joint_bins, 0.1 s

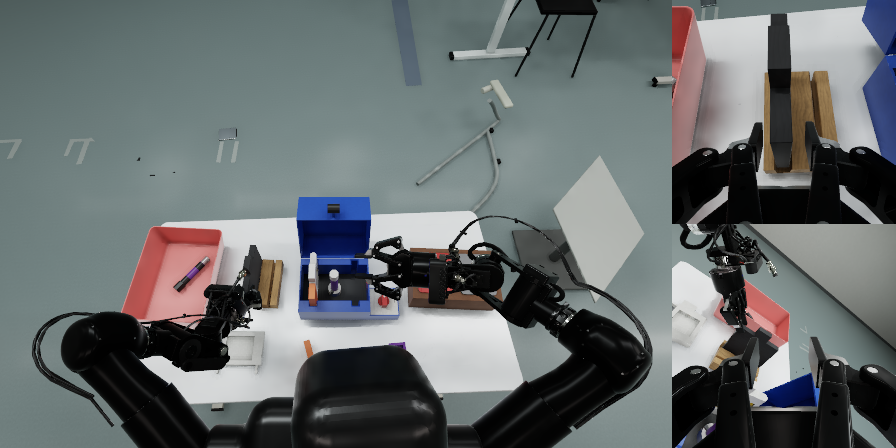R joints 111 -57 -28 100 -114 -35 25, 358 -53 386, 20 95 -22, 77 -1 63, 44. L joints -107 45 58 -120 50 26 30, 401 257 144, 70 -8 -71, -11 -99 0, 38. Camera 32 2 1157, 49 -1 -87, -3 -100 -1

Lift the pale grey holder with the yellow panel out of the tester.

128 128 128 128 128 128 128 129 116 127 120 129 111 112 128 113
